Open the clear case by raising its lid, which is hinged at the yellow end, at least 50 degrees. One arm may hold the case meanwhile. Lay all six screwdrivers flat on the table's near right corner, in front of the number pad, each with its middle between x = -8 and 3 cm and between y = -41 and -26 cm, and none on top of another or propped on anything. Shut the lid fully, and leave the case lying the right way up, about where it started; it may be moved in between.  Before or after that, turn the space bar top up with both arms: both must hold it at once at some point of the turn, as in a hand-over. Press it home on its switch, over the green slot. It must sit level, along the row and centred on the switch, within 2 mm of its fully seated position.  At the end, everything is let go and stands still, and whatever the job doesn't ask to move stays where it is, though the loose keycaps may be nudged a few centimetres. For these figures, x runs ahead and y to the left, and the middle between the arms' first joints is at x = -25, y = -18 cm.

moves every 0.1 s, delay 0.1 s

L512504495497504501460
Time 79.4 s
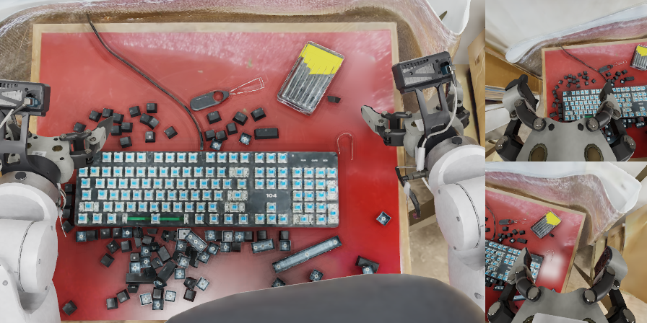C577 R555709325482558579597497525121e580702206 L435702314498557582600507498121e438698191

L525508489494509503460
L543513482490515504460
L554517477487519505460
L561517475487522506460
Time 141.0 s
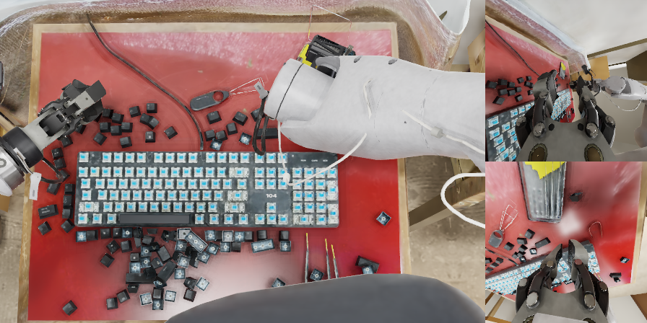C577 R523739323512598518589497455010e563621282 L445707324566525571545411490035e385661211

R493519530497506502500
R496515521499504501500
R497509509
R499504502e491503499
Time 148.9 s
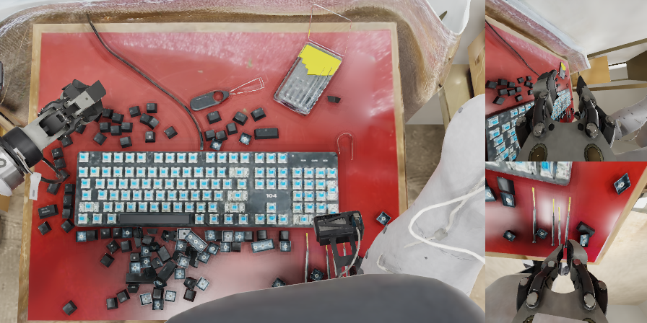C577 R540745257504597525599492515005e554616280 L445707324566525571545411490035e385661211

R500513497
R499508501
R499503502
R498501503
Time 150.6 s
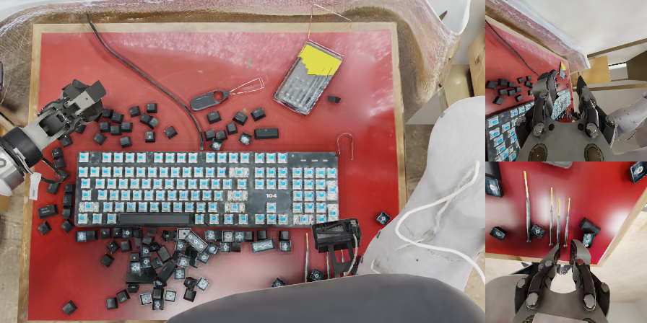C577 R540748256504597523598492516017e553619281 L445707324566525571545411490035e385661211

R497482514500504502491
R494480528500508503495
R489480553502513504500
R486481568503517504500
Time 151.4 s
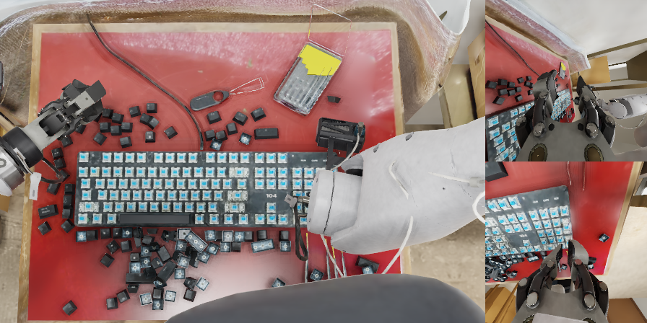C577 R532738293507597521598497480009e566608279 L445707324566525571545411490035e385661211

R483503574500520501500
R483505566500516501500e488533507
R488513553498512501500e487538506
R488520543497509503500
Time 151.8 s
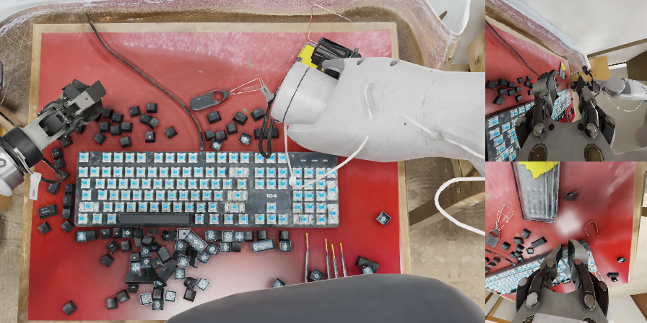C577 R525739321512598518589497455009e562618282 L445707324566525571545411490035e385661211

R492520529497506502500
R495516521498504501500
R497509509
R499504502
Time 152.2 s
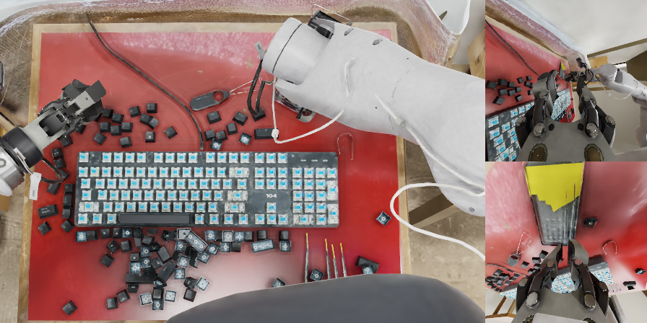C577 R522745334510599514585498448009e556630282 L445707324566525571545411490035e385661211

R500502498
R500501498
R500501498
R500501498
R500501499
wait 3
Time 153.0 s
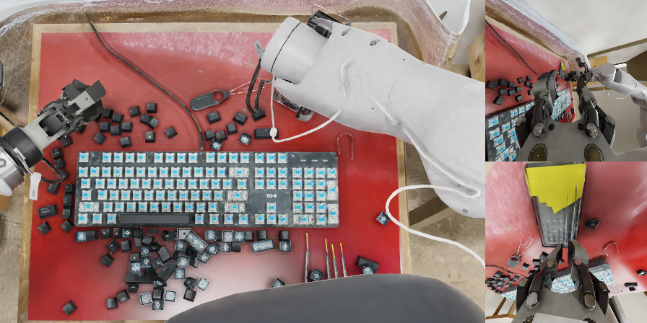C577 R522745333510599513586498448009e556631282 L445707324566525571545411490035e385661211

hold
R499501500
R498502500500501499500
R499502500
R499502501
R499503501e492498499
R499504501e491498498
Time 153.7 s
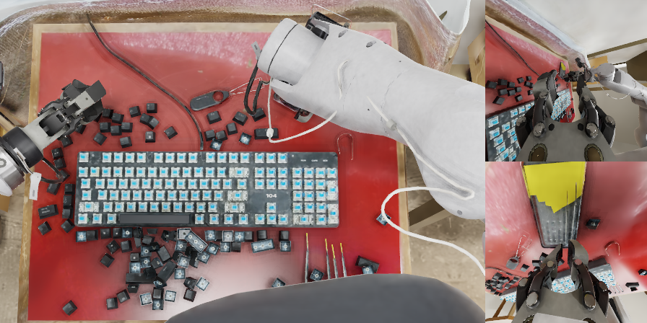C577 R521747333511599512585497447009e554632282 L445707324566525571545411490035e385661211

R500503502
R500503502
R500502500
hold
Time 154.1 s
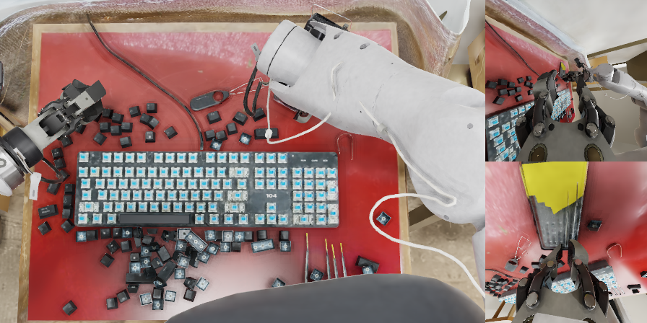C577 R521748333512598513585497447009e552633282 L445707324566525571545411490035e385661211

hold
hold
R500501500500500501495
R500501500500500501495
R500501499500500500495
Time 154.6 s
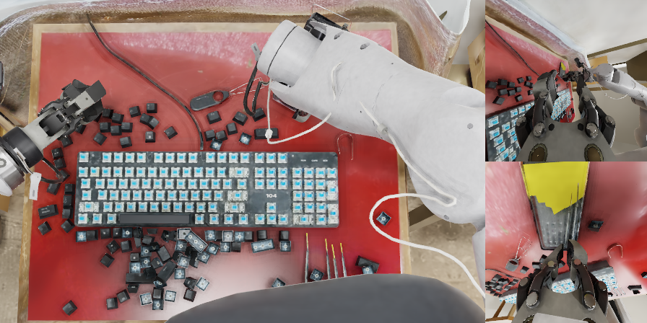C577 R521748334511598514585498447006e552633282 L445707324566525571545411490035e385661211

R500500499500500500495
hold
R500500499500500500506e495498499
Re495498499
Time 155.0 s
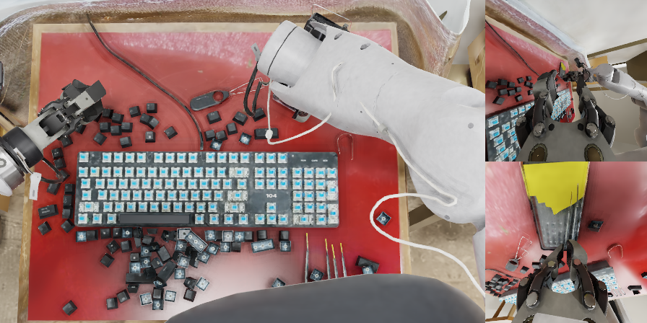C577 R521748333511598514585498447005e552632282 L445707324566525571545411490035e385661211

hold
hold
hold
hold
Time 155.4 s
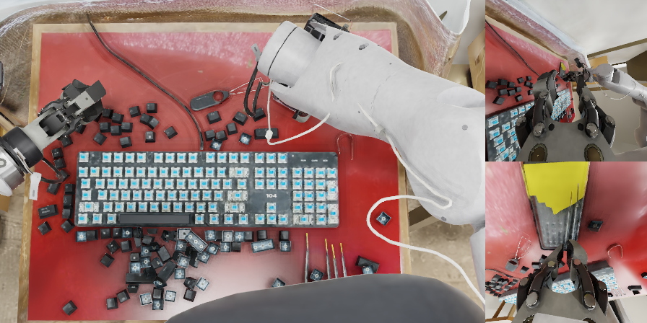C577 R521748333511598514585498448005e552632282 L445707324566525571545411490035e385661211

R501496501
R501492502
R502485501501499499500
R502480499502499498500
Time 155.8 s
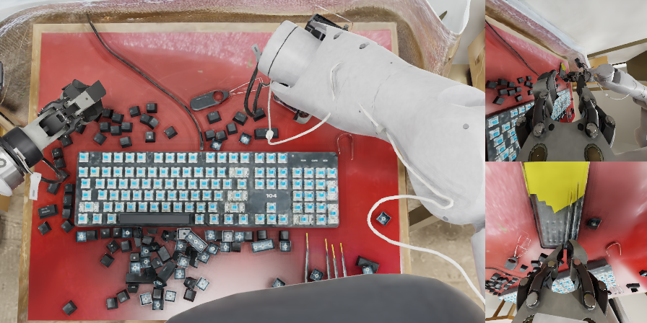C577 R522746332512598513586497448005e552628281 L445707324566525571545411490035e385661211

R506479480506495495500
R509479463510491491500
R513485440506485493500
R516490431503480495500
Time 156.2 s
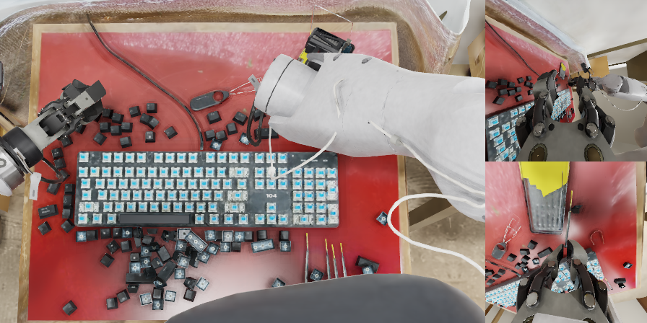C577 R525740322518596524590494456005e554617281 L445707324566525571545411490035e385661211

R521494426501479496500
R522496426500479497500e515482496
R522497425499479497500e514491499
R519498424499480498500
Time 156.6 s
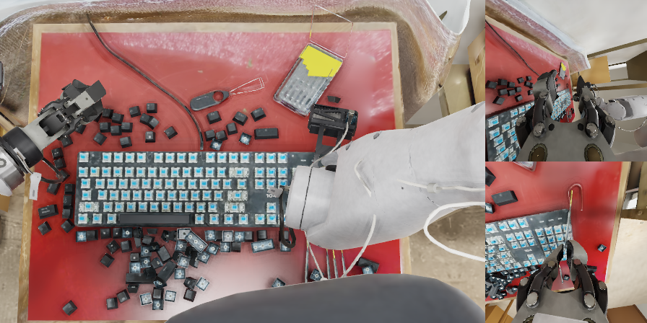C577 R533738292515594531598490485005e556607278 L445707324566525571545411490035e385661211

R517502433498481498500
R517507440497483498500
R515514450495486498500e494523506
R514520452493488498500e495529507
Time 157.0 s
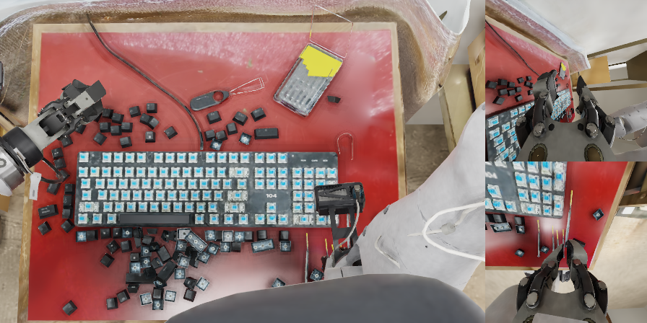C577 R540740267508594532599488511005e555610279 L445707324566525571545411490035e385661211

R510519467495492499500
R507516477496495499500
R503514490498498499500
R501513497498499500500
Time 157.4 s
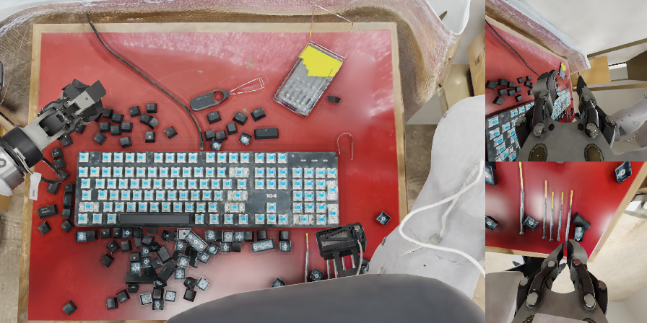C577 R544746254507596525597487523005e553619281 L445707324566525571545411490035e385661211

R499508502
R500503503
R499501504
R499501504
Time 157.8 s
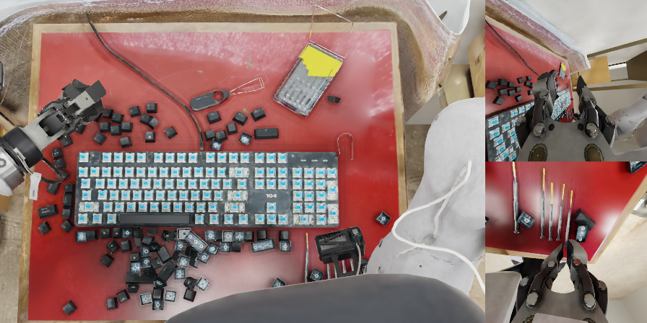C577 R544749253507597524596488524005e553621281 L445707324566525571545411490035e385661211

R499500504
R499500503
R500500503
R500500503
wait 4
R500500500500500500514
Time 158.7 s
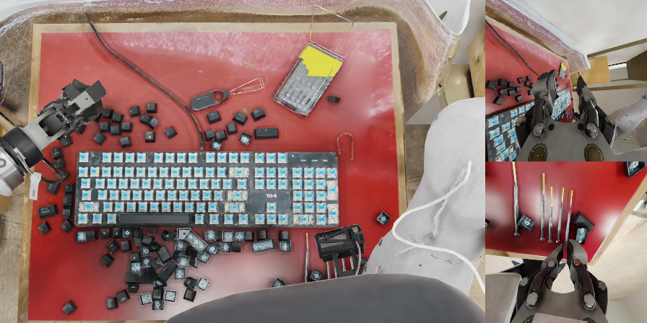C577 R544749254507597524596487523005e552621281 L445707324566525571545411490035e385661211

R500499500
R500493501
R499487501500501500492
R496482514500505503491
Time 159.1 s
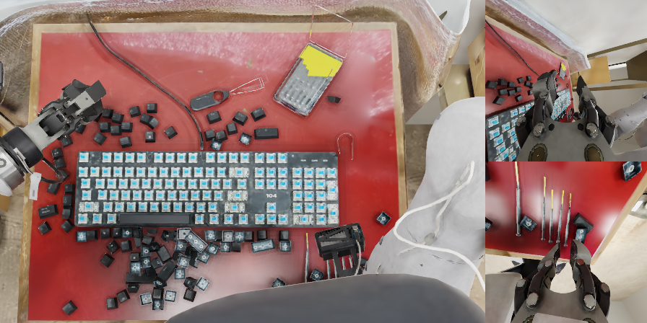C577 R544747254507597525596487523017e553619281 L445707324566525571545411490035e385661211

R492480528500508506494
R488479552502514507500
R484480568502519508500
R481487582502523505500e532488497
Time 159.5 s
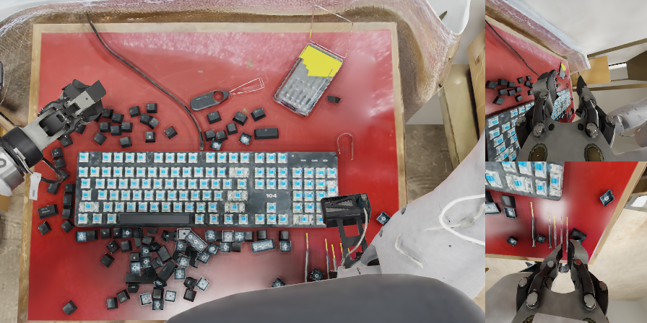C577 R540740267503597522599494509008e561609279 L445707324566525571545411490035e385661211

R480494585502524502500e521505502
R478498585501525502500
R479500582500525501500
R481502575500522500500
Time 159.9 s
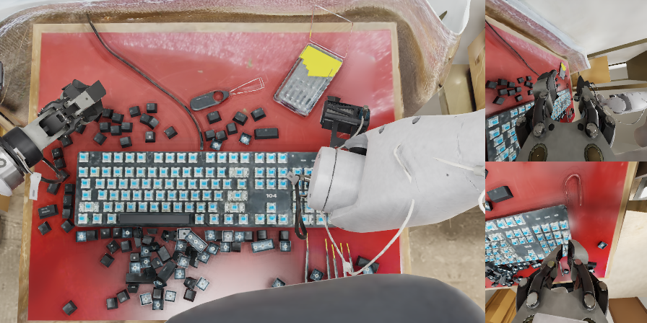C577 R533738299509597521597497475008e567609280 L445707324566525571545411490035e385661211

R481505566500518500500e486533508
R484513552497514499500e480540507
R486520543494511498500
R490519530495507497500
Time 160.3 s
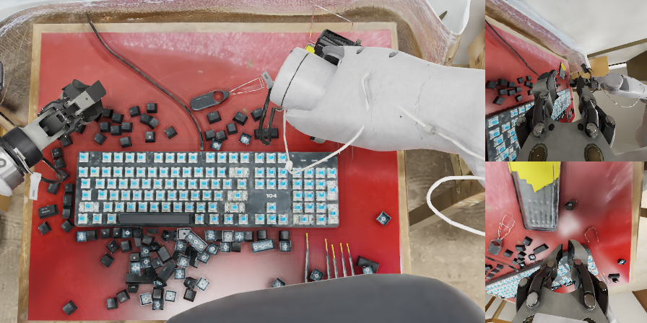C577 R526740324515598514588493452008e561621282 L445707324566525571545411490035e385661211

R493515521497505497500
R496510508498502499500
R498505503
R500502499e495499499
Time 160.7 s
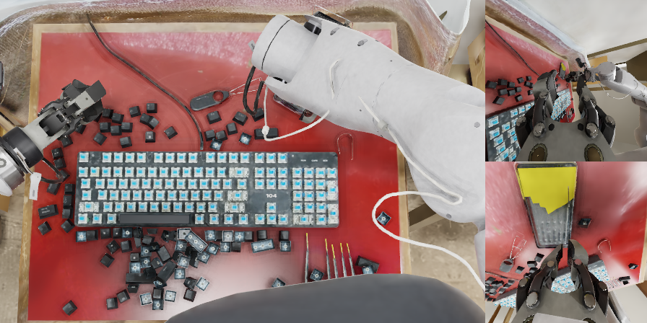C577 R524745332518598509585489448008e552632282 L445707324566525571545411490035e385661211

Re495498499
hold
hold
hold
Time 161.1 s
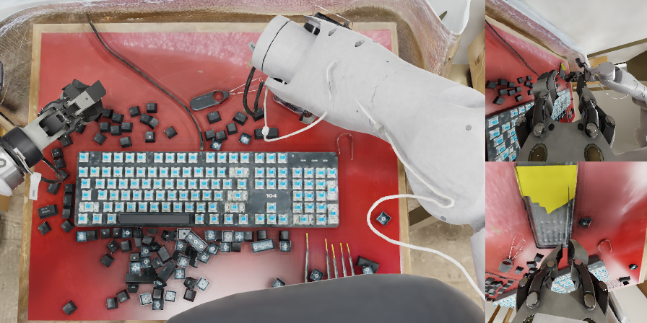C577 R523745332518598509585489448008e552632282 L445707324566525571545411490035e385661211

hold
hold
hold
hold
hold
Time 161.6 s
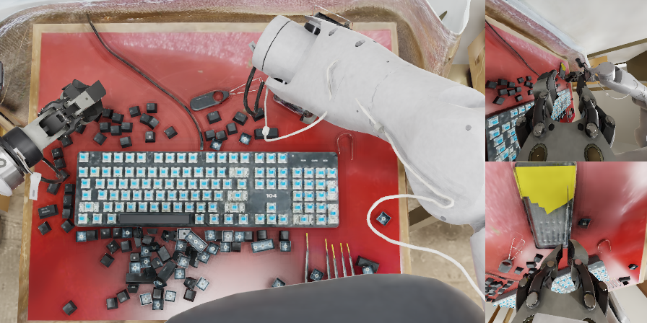C577 R524745332518598509585489448008e552632282 L445707324566525571545411490035e385661211

R499501499500502500500
R499503499500503500500
R500504499
R500505498e491502498
R500505499e489501497
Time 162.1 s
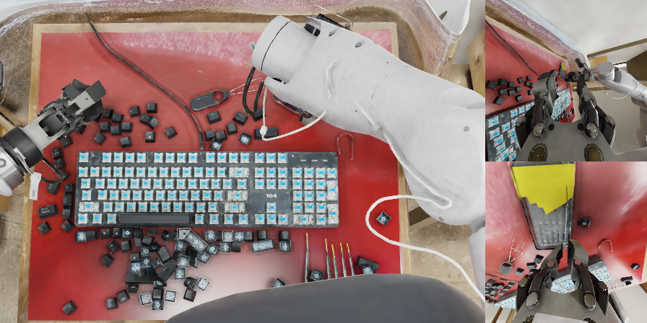C577 R524746331518598509583489446008e551633281 L445707324566525571545411490035e385661211

R501504501
R501502502
R500502500
hold
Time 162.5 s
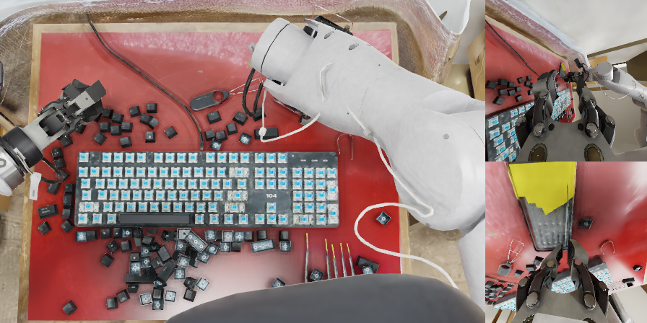C577 R524747332518598509583489446008e549633281 L445707324566525571545411490035e385661211

hold
hold
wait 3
R500501499499500500495
R500501499499500500495
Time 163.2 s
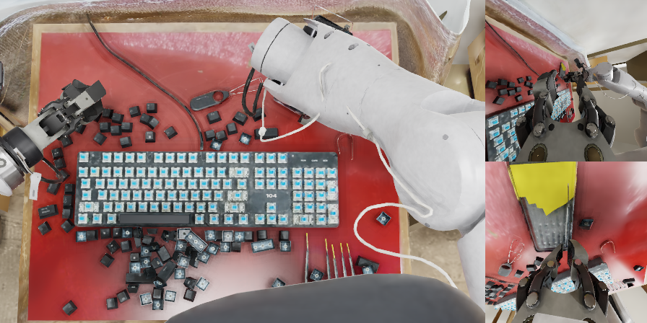C577 R524748332518598509583489446007e549633281 L445707324566525571545411490035e385661211

R500500499500500500495
hold
hold
R499500499500500500506e495498499
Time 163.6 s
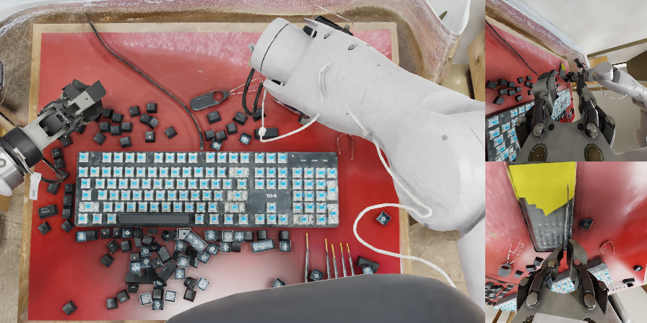C577 R524748332519598509583489446005e548633281 L445707324566525571545411490035e385661211

Re494498499
hold
hold
hold
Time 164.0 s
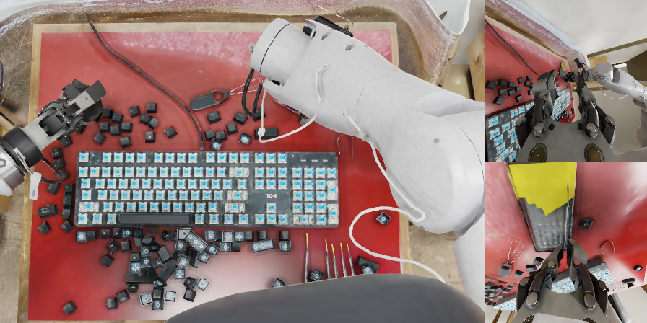C577 R523748332519598509583489446005e547633280 L445707324566525571545411490035e385661211

hold
hold
R501496501
R502492502
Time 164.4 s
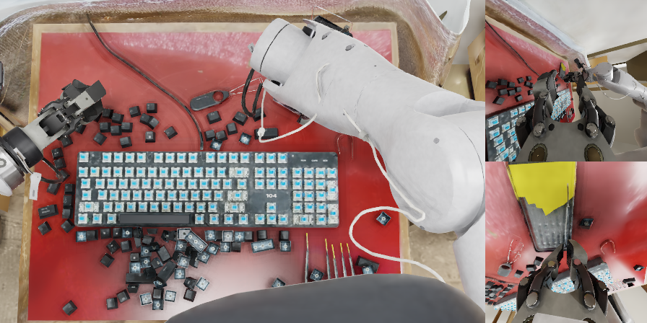C577 R523747331519598509583489446005e547632280 L445707324566525571545411490035e385661211

R503485501
R504481499502499499500
R510479483507493496500
R515480467511488494500
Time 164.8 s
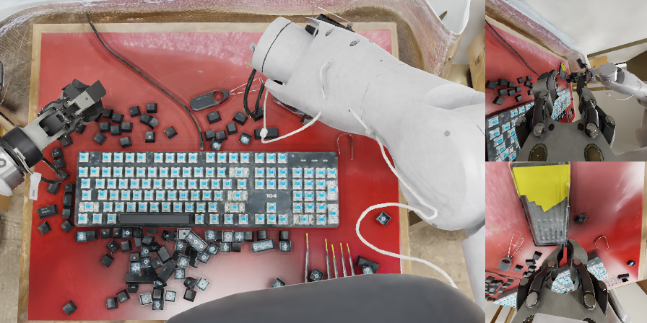C577 R525743330520597512584489448005e548626280 L445707324566525571545411490035e385661211

R523485446507481494500
R529490436504475495500
R534494431501473495500
R536495431499472494500e517478495
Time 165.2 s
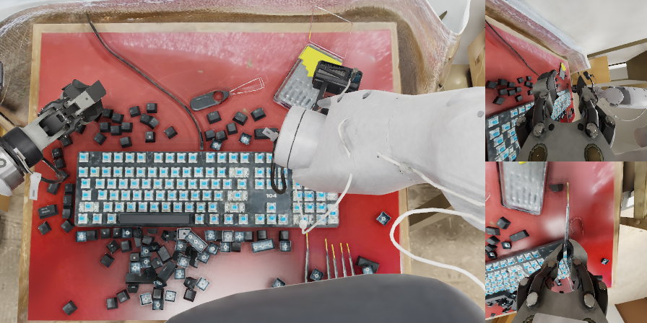C577 R535739305519594529597487479005e552608278 L445707324566525571545411490035e385661211

R535496432499472494500e515487498
R532498431499473496500
R529504439498477496500
R527508446496480495500
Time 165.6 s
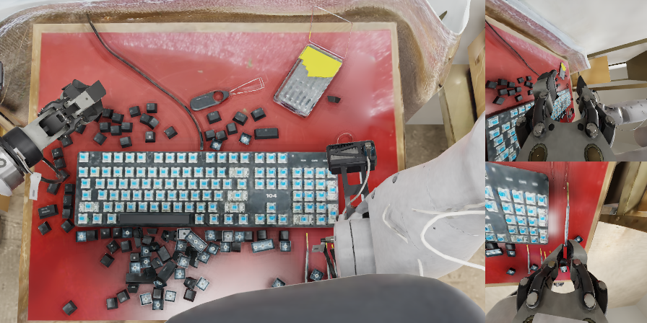C577 R547738282513593535597481513005e555604277 L445707324566525571545411490035e385661211

R523515454495483496500
R521519458494485497500e499529510
R516518470495490498500e504527509
R511516479496495499500
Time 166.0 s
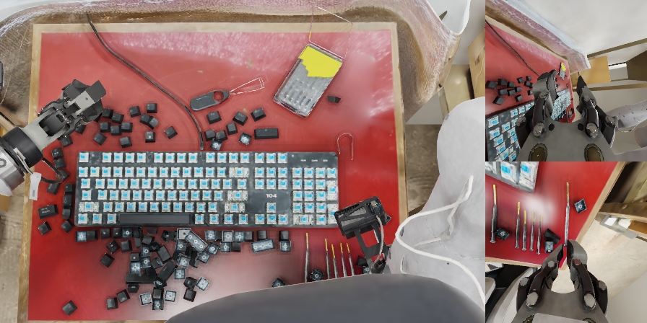C577 R556743265509594532590478537005e552611279 L445707324566525571545411490035e385661211

R505513491498498499500
R502513497499500499500
R500508502
R501503502
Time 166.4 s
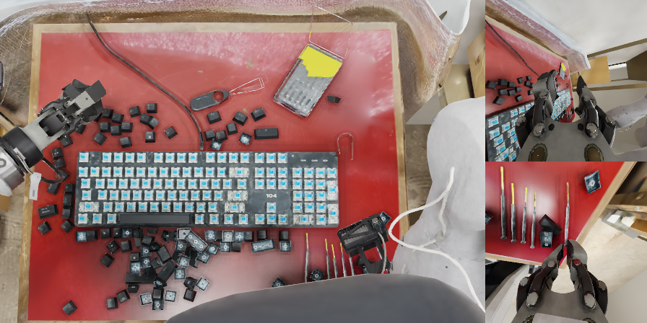C577 R558748260509595529589479540005e552618280 L445707324566525571545411490035e385661211

R501500503
R500500503
R500500503
R500500503
R500500503
R500500502
hold
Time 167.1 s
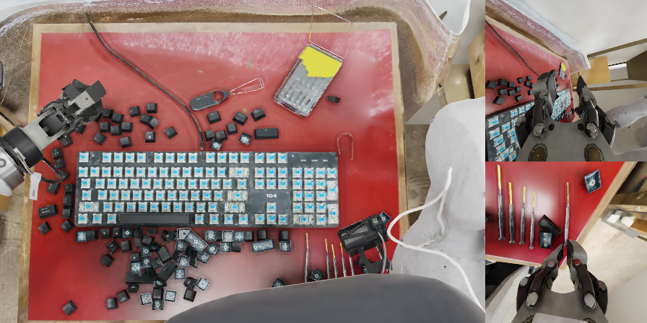C577 R558749260510595529589479540005e552618280 L445707324566525571545411490035e385661211

hold
hold
R500500501500500500514
R500499501
R500492501
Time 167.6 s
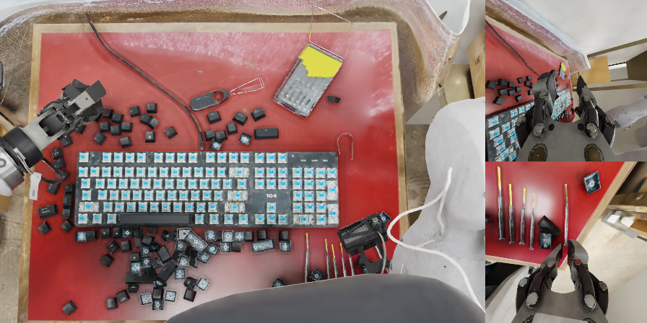C577 R558749261510595529589479540013e552618280 L445707324566525571545411490035e385661211

R499486501499499500492
R494482513498496502491
R489482527498492504494e510464491
R485476549498488507500e514455486
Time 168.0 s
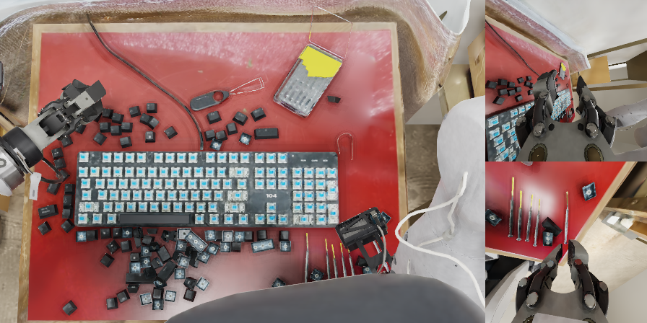C577 R556743265506596526586482547009e553608277 L445707324566525571545411490035e385661211

R480472561497486509500
R480468573500485507500
R480469574502485505500
R478472575504486501500e508485492
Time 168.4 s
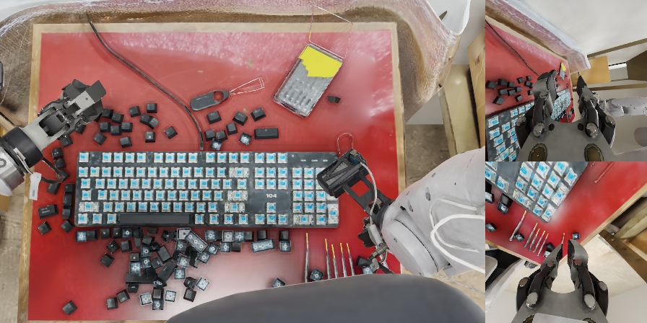C577 R548734285491597521577493564008e556595272 L445707324566525571545411490035e385661211

R477475575506487498500e505494497
R473478575509488497500
R474481575511489495500
R473483571511488494500
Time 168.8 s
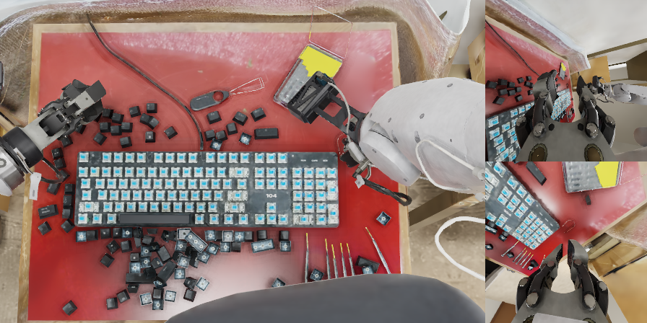C577 R539724315491596528563484576008e556592271 L445707324566525571545411490035e385661211

R473484569510488493500e494518509
R477486559509490494500e500519511
R480488551507493497500
R487493534504495497500
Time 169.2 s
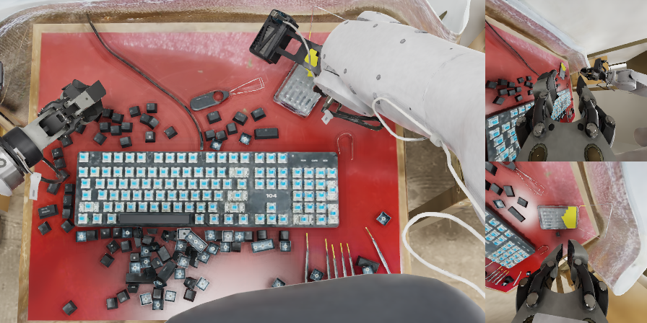C577 R529717341494592540549468581008e551598273 L445707324566525571545411490035e385661211

R491496523504497498500
R496500510e504507504
R499501502e506503503
hold
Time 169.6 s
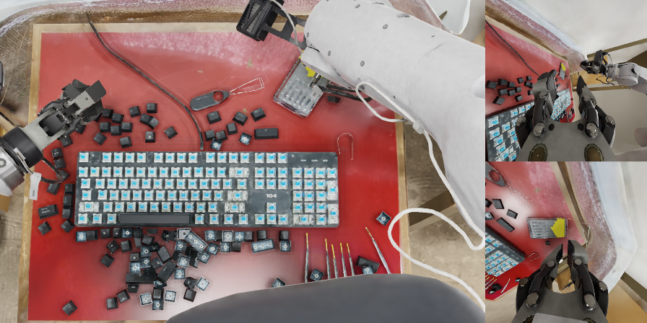C577 R526716349494590544545463581008e550602275 L445707324566525571545411490035e385661211

hold
hold
R506504507499500500540
R511507515499499500540
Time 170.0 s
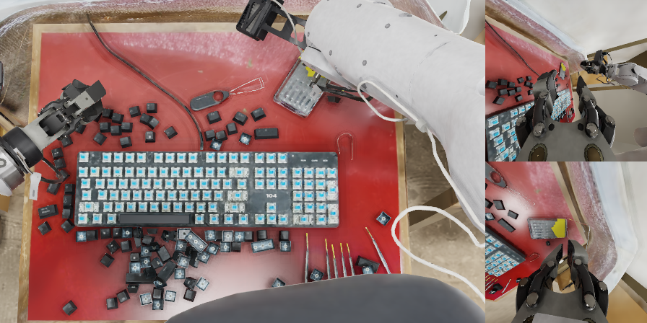C577 R525716350494590543545464582014e551603275 L445707324566525571545411490035e385661211

R514510518500500500540
R513513516500500500540
R508518508500500500534
R504521503500500500519
